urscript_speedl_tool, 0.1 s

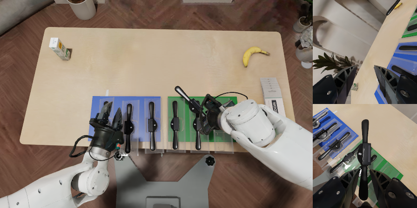R 169 708 170, -24 92 31, 74 -4 67, 24. L -165 688 196, 20 22 95, 44 85 -29, 42. Camera 854, -1 96 29, 100 1 0

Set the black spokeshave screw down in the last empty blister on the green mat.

speedl(in_tool([-0.107, 0.046, 0.014, -0.30, -0.05, 0.65]), a=5) # right
rq_move(255) # right
speedl(in_tool([-0.112, -0.051, -0.021, -0.08, -0.43, -0.50]), a=5) # left
rq_move(119) # left
